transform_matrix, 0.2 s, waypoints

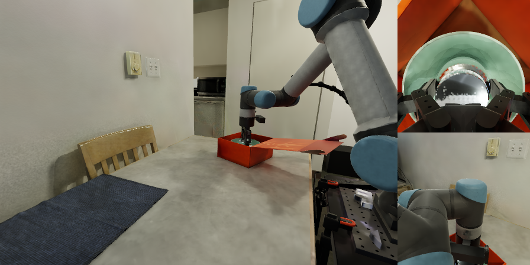R 525 -321 56, 0 1 -100, -41 91 1, 79. Camera 292 632 374, 45 -86 -25, -88 -47 0
matrix: -0.911 -0.413 0.001 0.525 -0.413 0.911 0.008 -0.321 -0.005 0.007 -1.000 0.056; gripper: 0.079

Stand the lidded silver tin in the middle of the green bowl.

matrix: -0.911 -0.413 0.000 0.524 -0.413 0.911 0.008 -0.319 -0.003 0.007 -1.000 0.048; gripper: 0.039
